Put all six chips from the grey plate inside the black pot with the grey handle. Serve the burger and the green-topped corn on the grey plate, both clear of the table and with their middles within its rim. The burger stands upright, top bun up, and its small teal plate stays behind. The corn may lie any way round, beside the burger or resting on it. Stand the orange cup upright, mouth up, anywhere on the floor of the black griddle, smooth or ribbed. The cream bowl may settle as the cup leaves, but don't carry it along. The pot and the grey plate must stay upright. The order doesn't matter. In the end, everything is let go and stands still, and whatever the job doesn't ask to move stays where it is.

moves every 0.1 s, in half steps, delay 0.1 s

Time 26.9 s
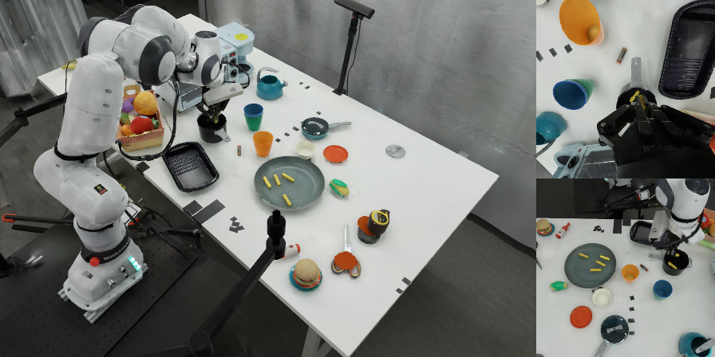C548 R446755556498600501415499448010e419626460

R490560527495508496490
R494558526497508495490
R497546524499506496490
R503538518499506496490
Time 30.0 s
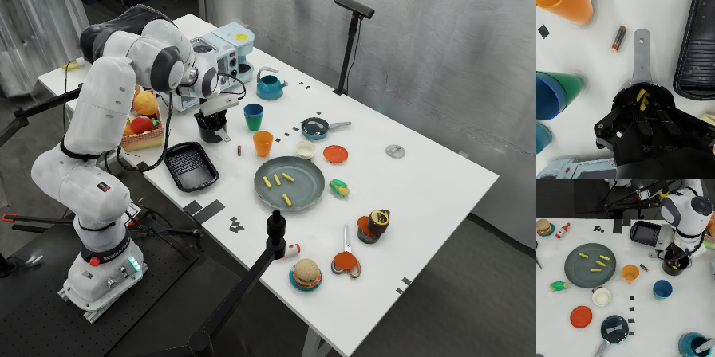C548 R443771562500600500413500450023e420637469

hold
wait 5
R504464495
R507428493
R535402470500496500512
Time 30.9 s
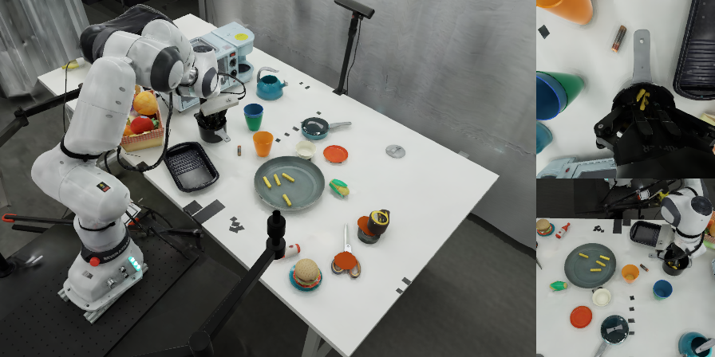C548 R443771562500600500413500450023e420636468

R560384443498492501512
R572406418495488503509
R574436407495486506500
R566462405495484506500
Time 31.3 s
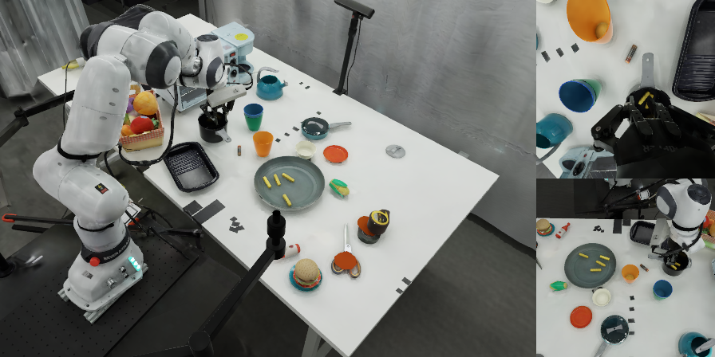C548 R455757557503600501414503449034e421629462

R536480429496488508500
R530486435496488508500
R532486438499486508500
R546484434500484507500
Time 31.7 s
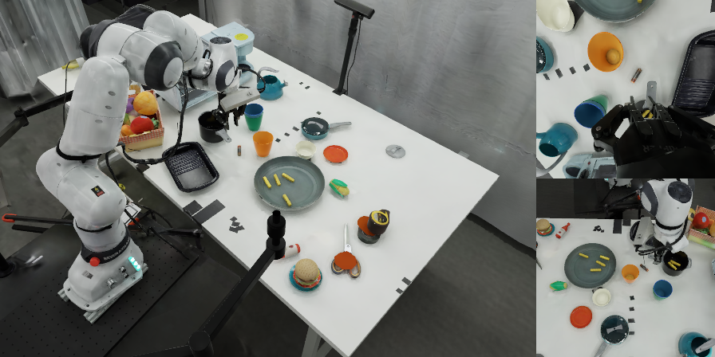C548 R464757548503600499416502445034e424626457

R537484445500488507500
R541482444502488506500
R541484444502488506500
R550484438502486506500
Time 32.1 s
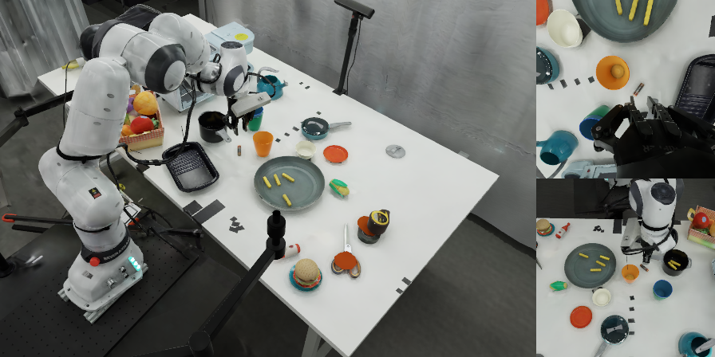C548 R473757540502600498419501442034e427625453

R536484450503488505500
R540484450505488507500
R544484447505486507500
R552484442503486505500
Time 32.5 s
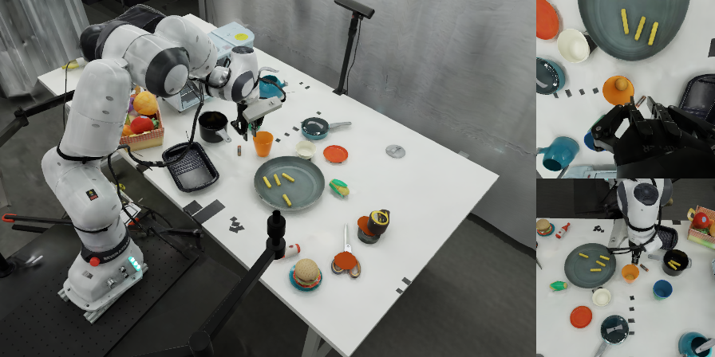C548 R482757532502600498421500439034e429625450

R538484454503488505500
R542484451503488505500
R543484450503486505500
R552486442503486505500
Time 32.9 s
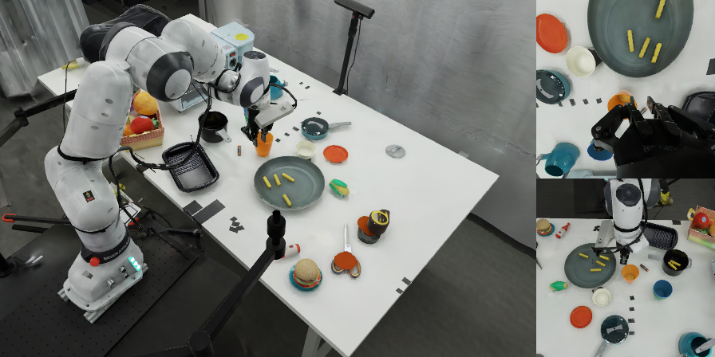C548 R490757526502600498423500436034e432624447

R540486453503488505500
R544490452503488505500
R547494452503488505500
R555498447503486505500
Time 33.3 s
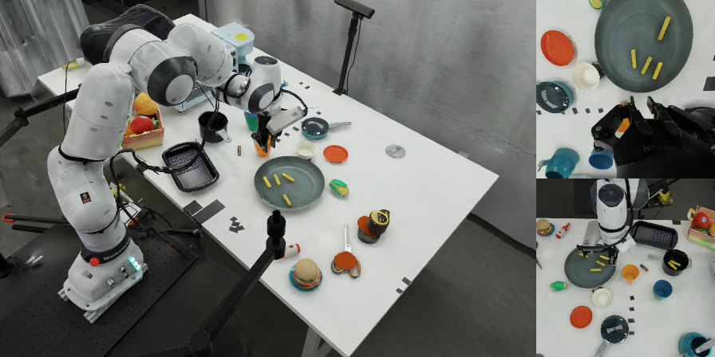C548 R498757518502600498425500433034e435624444

R545498459503488505500
R547510460503488505500
R551524462503488505500
R560536460503486505500
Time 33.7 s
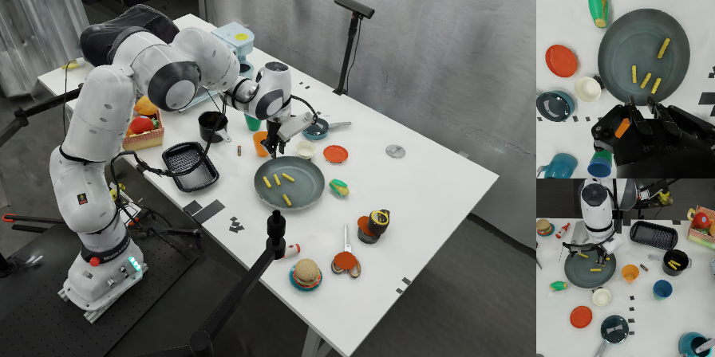C548 R506757509502600498428500430034e438625440

R551532472505488504500
R542548483505488504500
R530558494505488504500
R523562498503488505500
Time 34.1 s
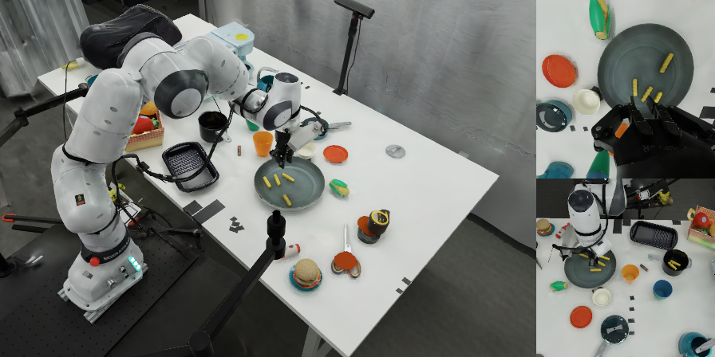C548 R512764503501600498431500428034e442629440

R522556500502488503500
R520550501503490500500
R518540502503492500500
R515532504503492500500
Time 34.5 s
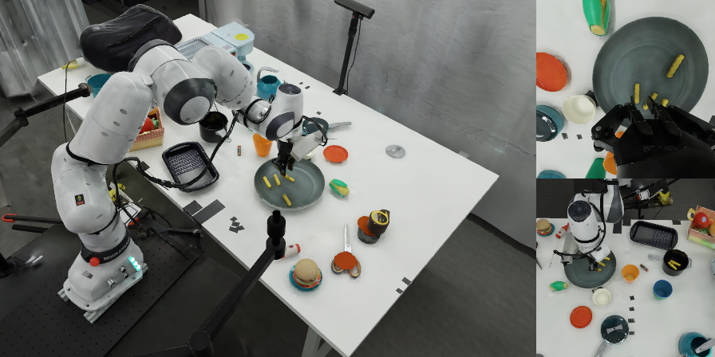C548 R513772503500600499432499427034e445633441

R513526505501492502500
R513522505501494502500
R512520504501494502500
R512516504503494500500
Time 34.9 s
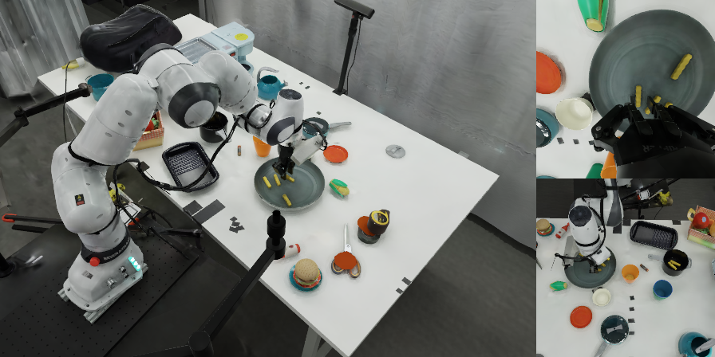C548 R514776503500600499432499426034e447636441

R508514501502494499500
R506512498502494499500
R503506498500494500500
R503504498
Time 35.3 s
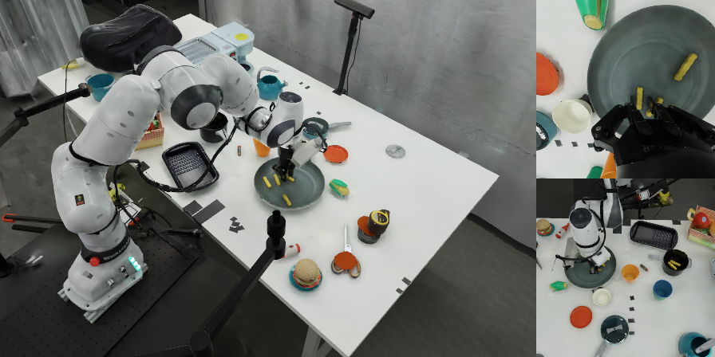C548 R514778503500600499433499426034e448637442

hold
R504500499
R504500499
R504500499
R504500499
hold
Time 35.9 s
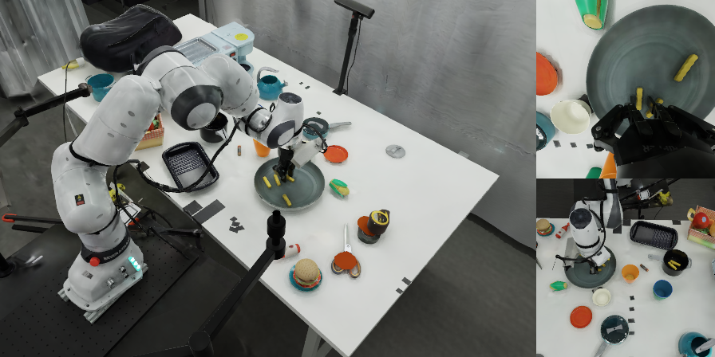C548 R514778503500600499434499425034e448637442

hold
hold
hold
hold
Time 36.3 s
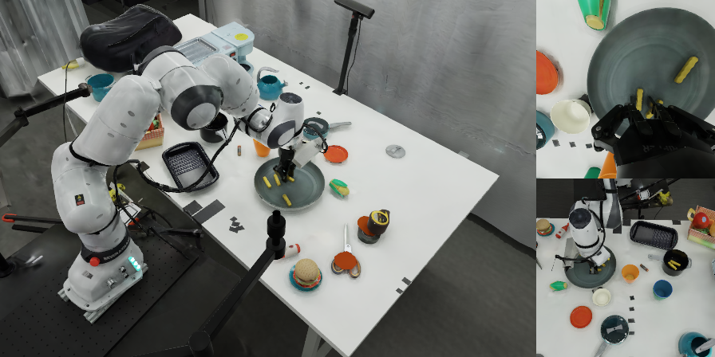C548 R514778502500600499435500424034e448637442

hold
hold
hold
hold
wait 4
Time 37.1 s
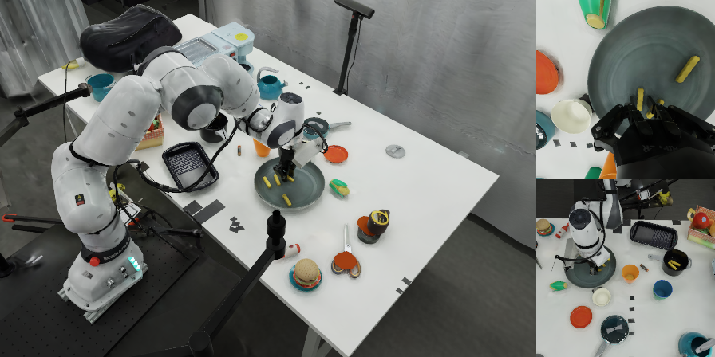C548 R514778503500600500434500425034e448637442

R499498498500500500466
R499498498500500500466
R499498498500500500469
R499498498500500500480
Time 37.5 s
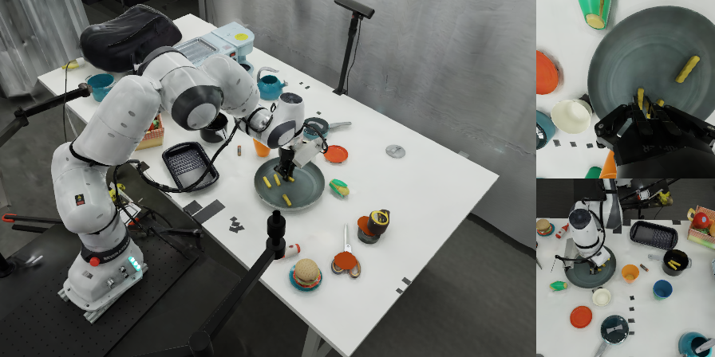C548 R514778503500600500434500425011e448637442

R499498498500500500489
R499498498500500500490
R499498498500500500490
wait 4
R496460501
R495424503
R475386517500506500490
R453360528500510503490
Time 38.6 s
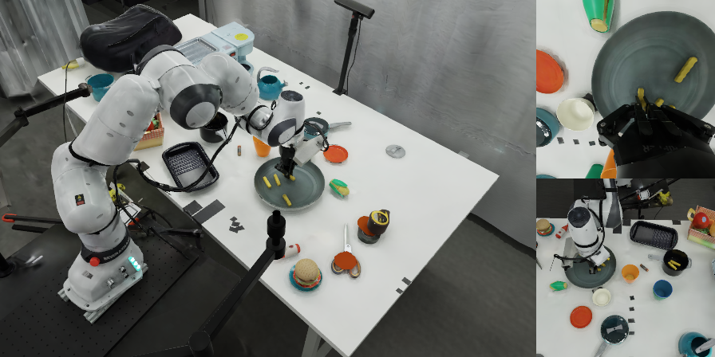C548 R515772504500600500434500425011e446634441

R429376538500512503490
R414402541498514501490
R407432541497514500490
R427462524496512501490
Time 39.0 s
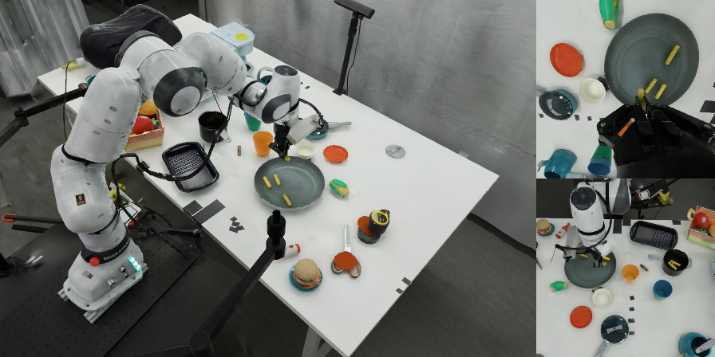C548 R507756512500600501432501427011e438626440

R428478526497514502490
R429484530498516501490
R421486541498516501490
R435486533497514500490
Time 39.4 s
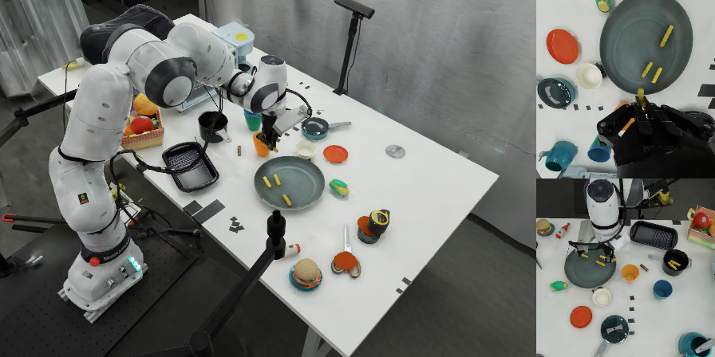C548 R499753517499600501429500429011e434623442

R431486538497514500490
R430488539497514500490
R423490544497516500490
R437492532497514500490
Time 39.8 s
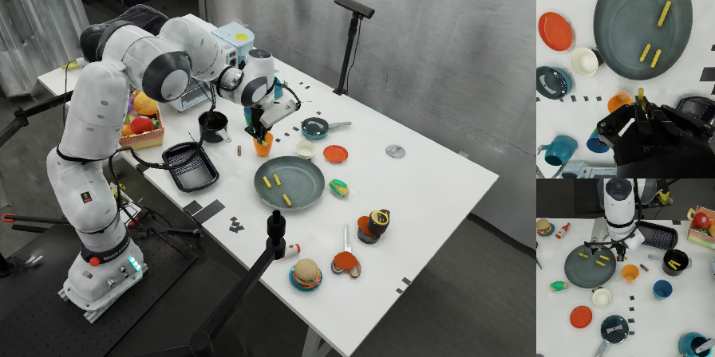C548 R489753525499600501427500432011e431622444

R434492534497514500490
R433492537499514498490
R425492543499514498490
R440492532499512498490
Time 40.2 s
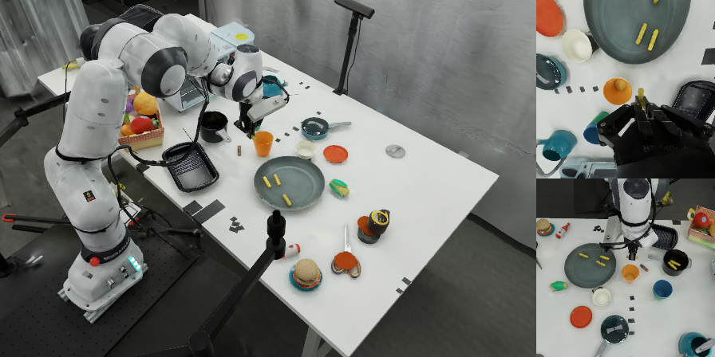C548 R478753533499600501424499435011e428622447

R438492536498514497490
R436492537498514497490
R429494545498516497490
R445494536498512497490
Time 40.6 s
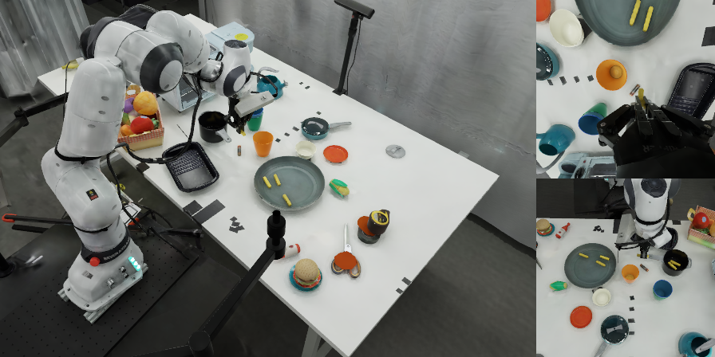C548 R468753539498600501421499439011e425622450

R443494540498512497490
R443494545498514497490
R437494554498514497490
R450496544498512497490
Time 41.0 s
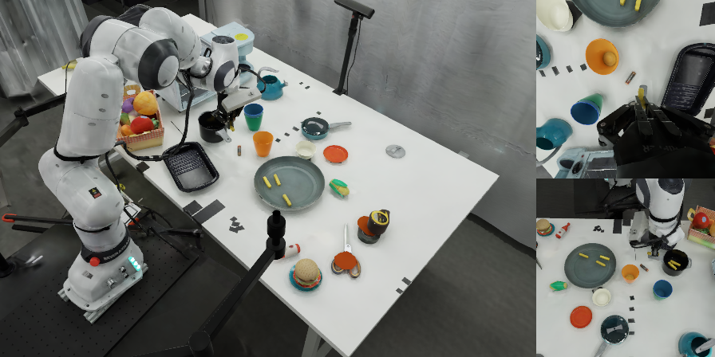C548 R459752546498600501419499442011e422622453

R448504548496512498490
R448514551496514498490
R441522558496514498490
R456522548498512497490
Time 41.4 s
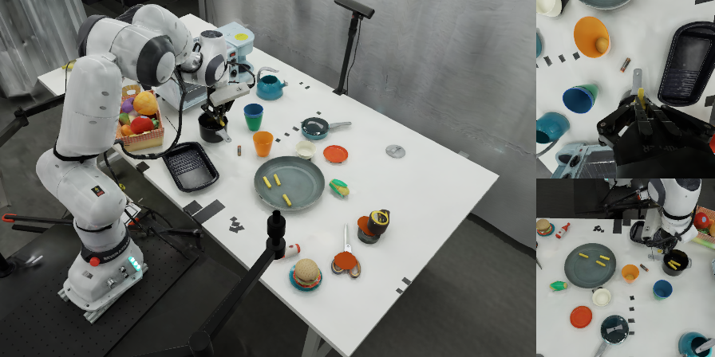C548 R450752551498600501417499444011e419623455

R462540544497512495490
R474554536497512495490
R480562534498512497490
R484562533499512496490
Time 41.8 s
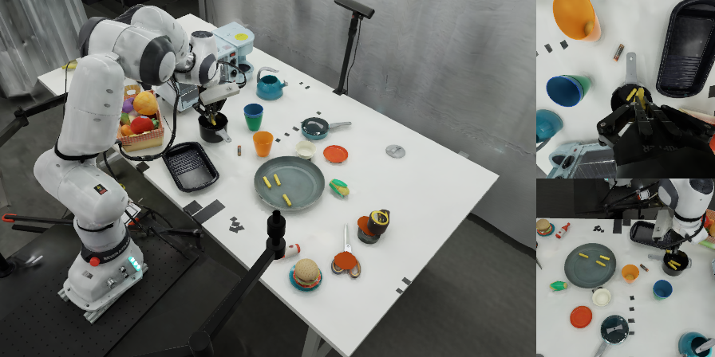C548 R442757557497600500415498448011e418626460

R493550532501510494490
R502544528501508494490
R508538521501506494490
R511534519503506493490
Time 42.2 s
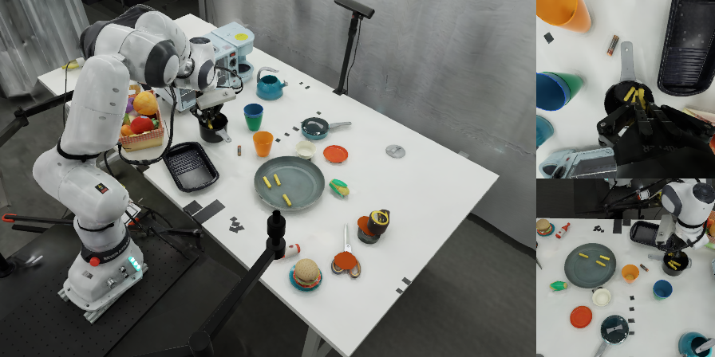C548 R439763558497600499414497449011e419630464

R513532518503506493490
R510530518503506493490
R507528517503506493490
R507528517503506493490
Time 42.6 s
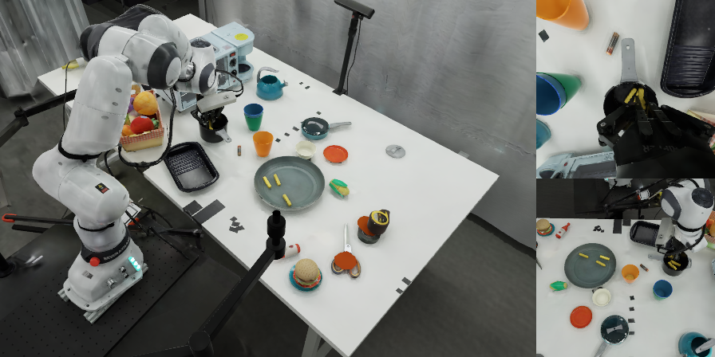C548 R440766559497600499414497449011e419632465

R509526516504506495490
R508520514502504496490
R509516513502504496490
R509512513501504494490
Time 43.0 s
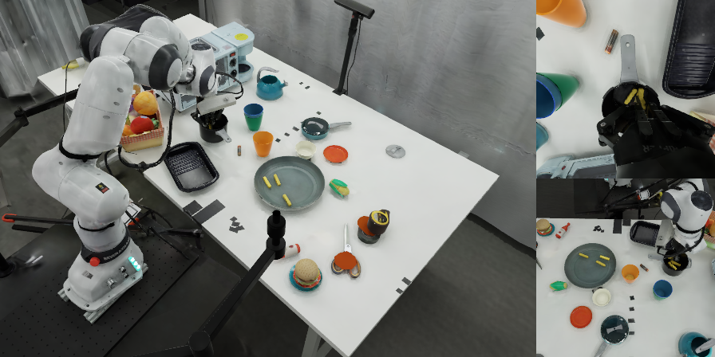C548 R439769559497600499414497450011e420634466

R509510513503504493490
R509508513503504493490
R509508513501504494490
R507508510502504496490
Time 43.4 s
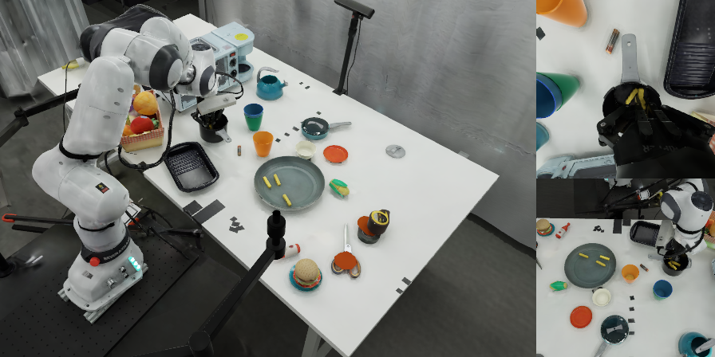C548 R440769560498600499413498450011e420634467

R504508509
R503504505
hold
hold
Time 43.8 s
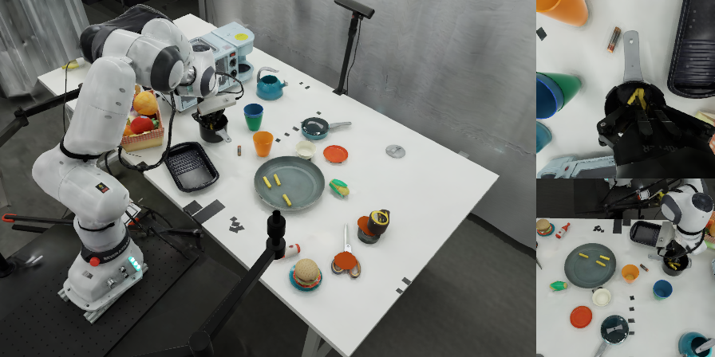C548 R441770561500600500413500451011e420635467

hold
hold
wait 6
R498498497500500500514
R498498497500500500512
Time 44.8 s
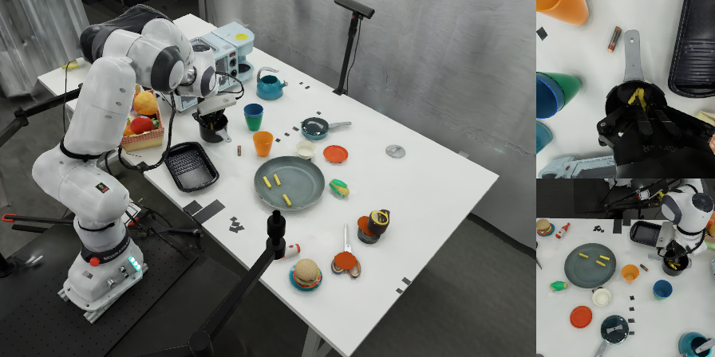C548 R441770561500600500413500451011e420635467

R498498497500500500512
hold
hold
hold
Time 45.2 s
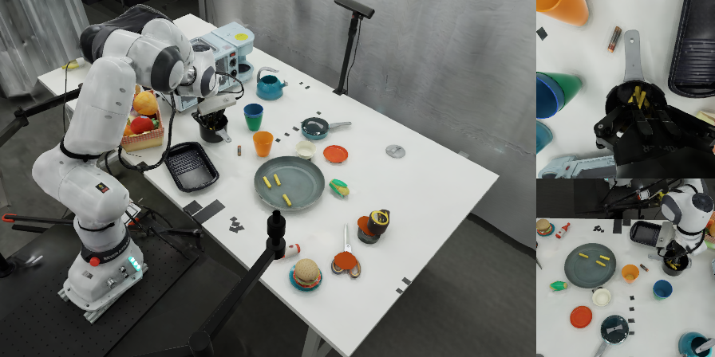C548 R441770561500600500413500451023e420635467

hold
hold
hold
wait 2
R505462494
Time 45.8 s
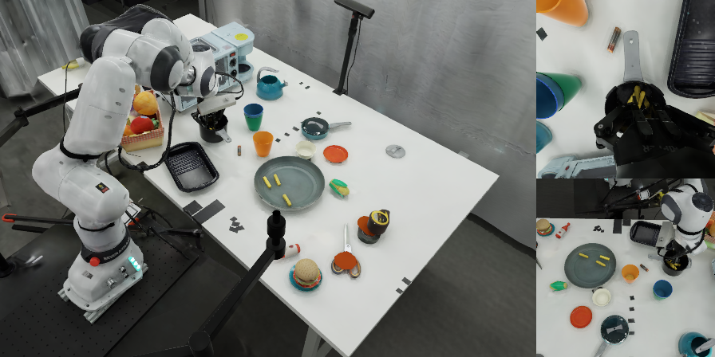C548 R440770561500600500413500451023e420634467

R512426489
R527416469498502501507
R541420444496502505507
R548434425494502509507
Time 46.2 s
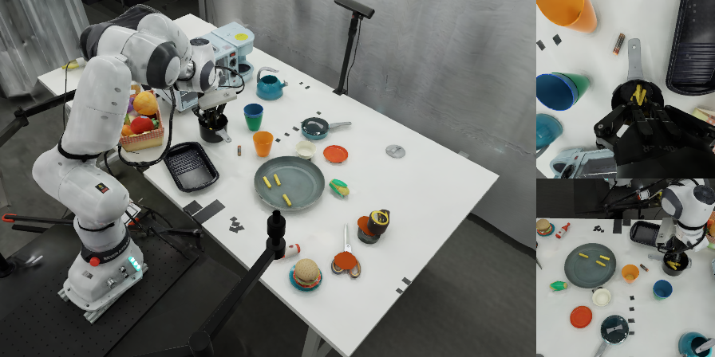C548 R443762560502600501412502452025e419631464

R536458436494500509500
R536476433495498511500
R535490432495496511500
R541496425495496511500
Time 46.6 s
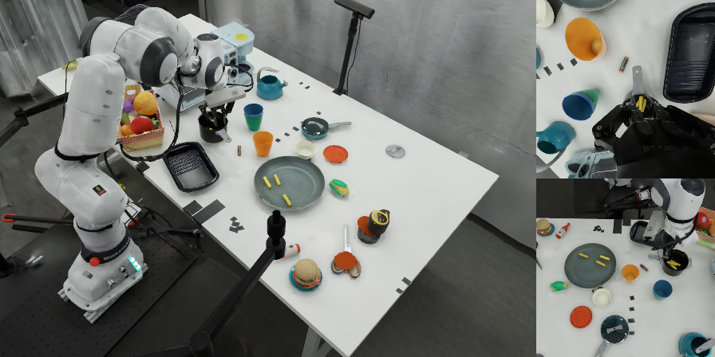C548 R452755551501600500411501455030e420625457

R534496440495496511500
R536494440498498511500
R538494439498498511500
R545494432498498511500
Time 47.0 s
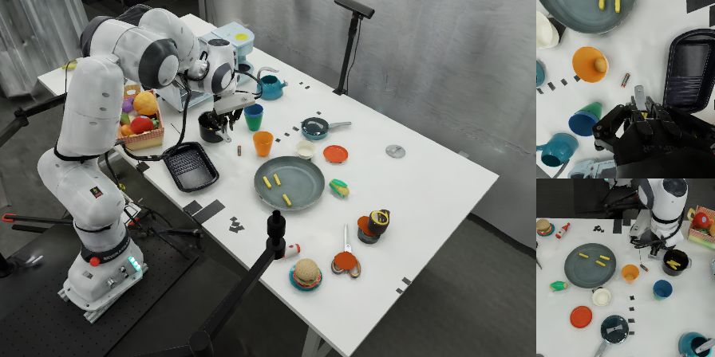C548 R460756541499600498410498456030e423622453

R535494446500496510500
R539494444500496510500
R540494443500496510500
R546494436500496510500
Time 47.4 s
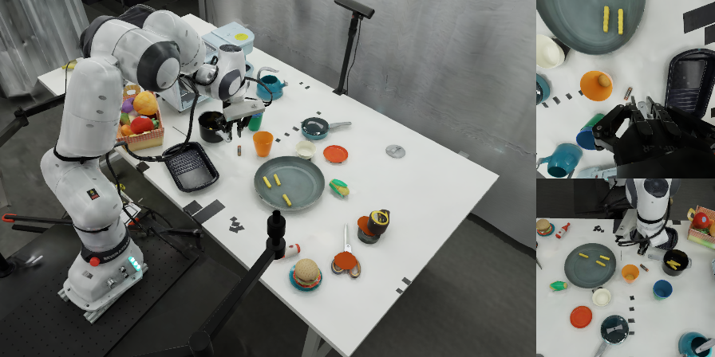C548 R468756531497600497410496457030e425620448

R538494449499496508500
R540494445499496508500
R543494443500496510500
R549494434500496510500
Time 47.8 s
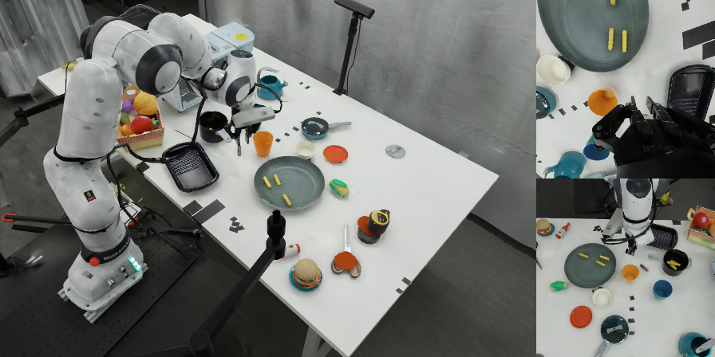C548 R475756523495600497409495458030e427619445

R541494444500496510500
R545498442499498508500
R545500442499498508500
R550504436498498511500
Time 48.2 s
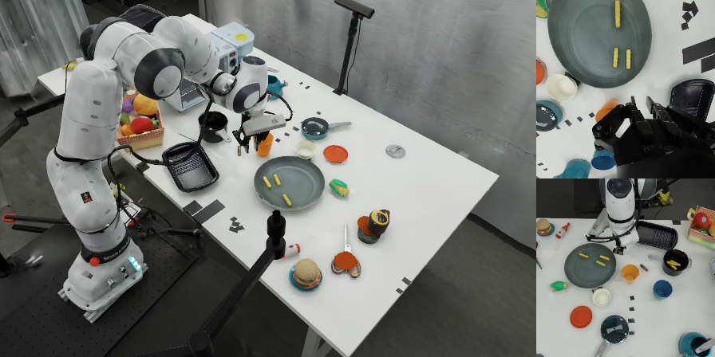C548 R483756515494600496409493459030e429619442

R539502448500496510500
R541512447500496510500
R542524449500496510500
R546534443498496511500
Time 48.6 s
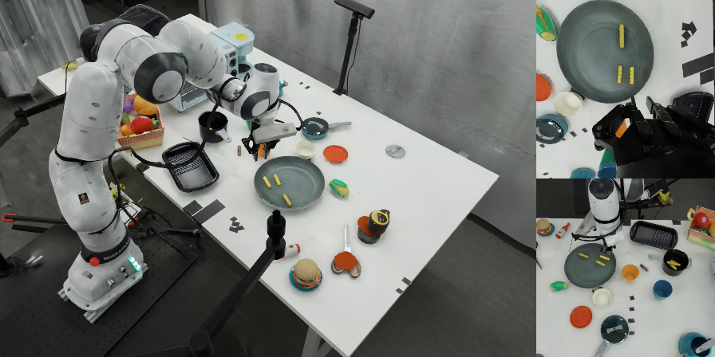C548 R491757504493600495408492461030e431619439

R537534459500496510500
R529554472501496512500
R522566487501496512500
R520574498502496510500
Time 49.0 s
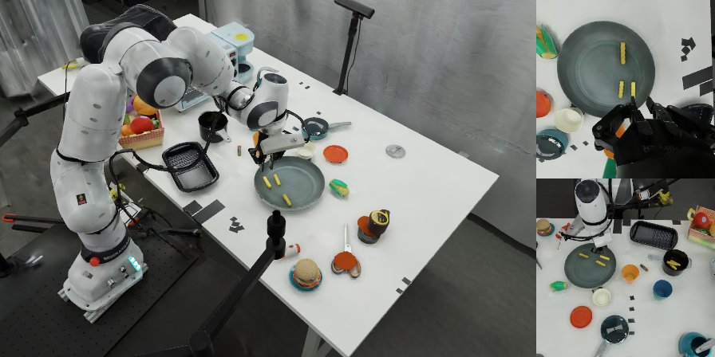C548 R495762496490599493408489462030e435621438

R523572506503496508500
R521566512505496507500
R519556513503496505500
R516548516505496504500
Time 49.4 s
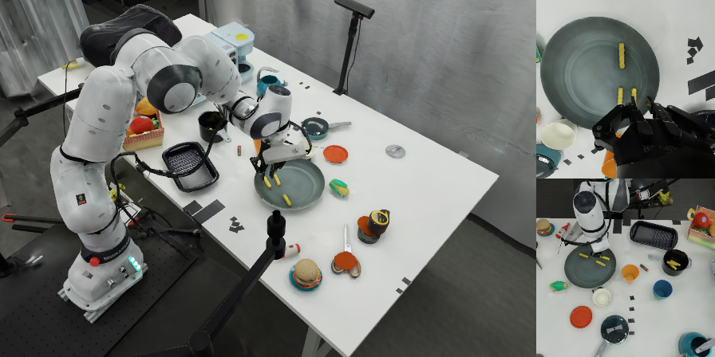C548 R495769494488599493408486463030e438625439

R516540516504494502500
R515536514504494502500
R515534514504494502500
R515530514504494502500
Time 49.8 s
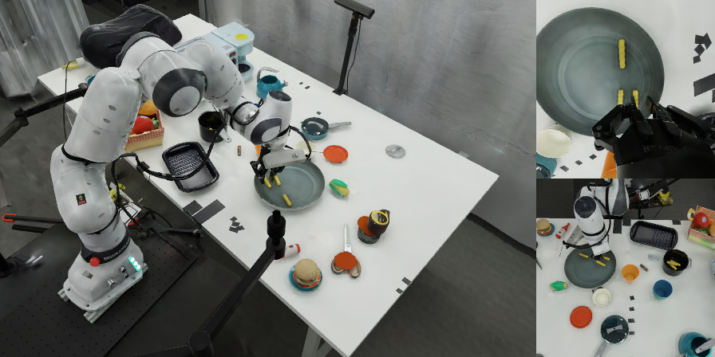C548 R495774494488599494408486463030e440627440

R512528511502494503500
R510526508501494502500
R510522508501494502500
R511520509503494500500
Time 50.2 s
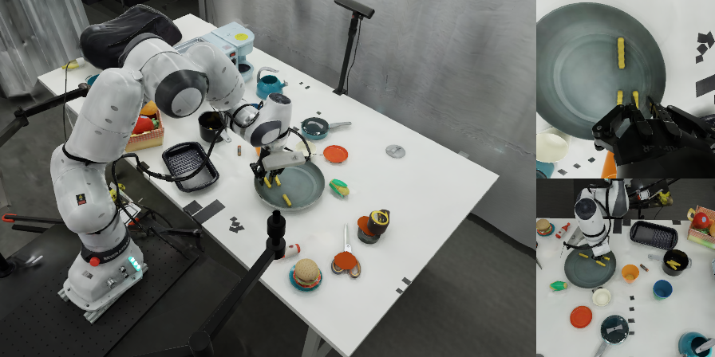C548 R495775494487599494408486463030e441628440

R512518511503494500500
R512516511503494500500
R511516509501494502500
R511516509501494502500
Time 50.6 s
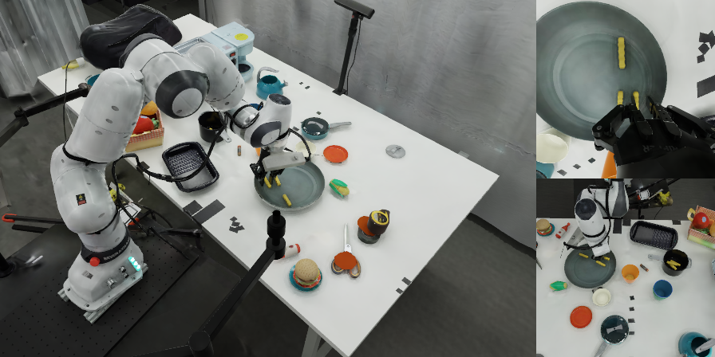C548 R495776494487599494408486463030e441629441

R511514509501494502500
R510512508
R507506507
R505502504
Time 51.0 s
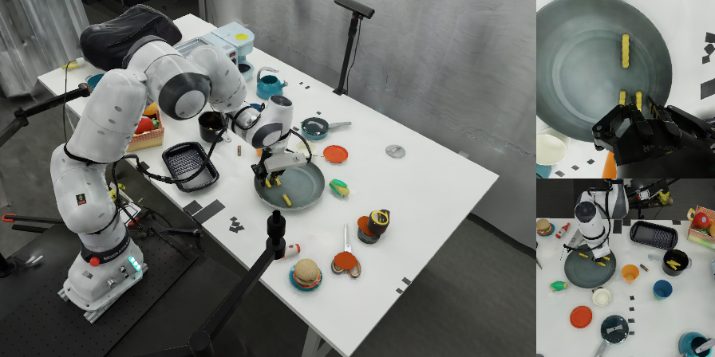C548 R496778495487599494409486461030e443630441

hold
R496498498
R495498496
R495498496
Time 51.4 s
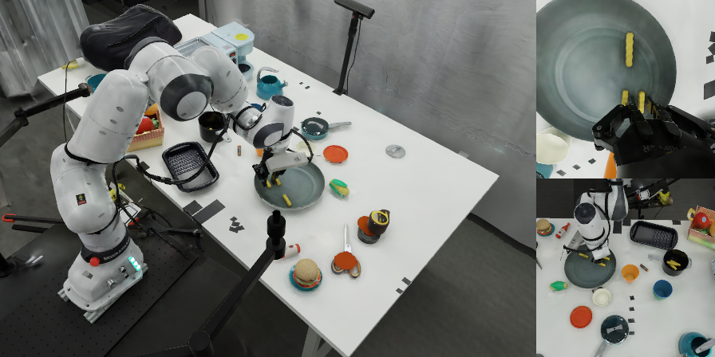C548 R497778496487599494409486460030e443631441

R495498496
R495498496
R495498496
R495498496
R495498496
R495498496500500500470
R495498496500500500470
R496498498500500500473
R497498500500500500483
